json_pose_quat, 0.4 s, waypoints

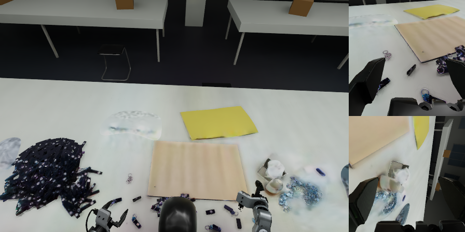R 268 -342 220, 84 -17 -51, 50 -10 86, 82. L 159 278 168, 90 -36 -25, -37 -93 1, 82. Camera -101 22 1073, 68 4 -73, 8 -100 2
{"right": {"position": [0.268, -0.342, 0.220], "rotation": [0.382, 0.674, 0.549, 0.313], "gripper": 0.082}, "left": {"position": [0.159, 0.278, 0.168], "rotation": [0.120, 0.779, -0.144, 0.599], "gripper": 0.082}}

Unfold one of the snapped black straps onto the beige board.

{"right": {"position": [0.296, -0.297, 0.194], "rotation": [0.443, 0.412, 0.769, 0.204]}}
